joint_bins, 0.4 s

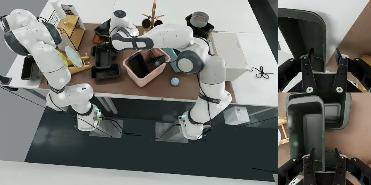R joints 37 33 22 -81 -7 129 50, 420 249 166, 7 33 -94, 18 -93 -31, 46. L joints 17 24 24 -101 14 113 17, 380 885 89, -41 16 -90, 28 -91 -29, 49. Camera -272 -10 951, 41 3 -91, 8 -100 1

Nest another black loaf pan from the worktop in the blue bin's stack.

129 132 127 130 128 130 128 135 128 128 128 128 128 128 128 143
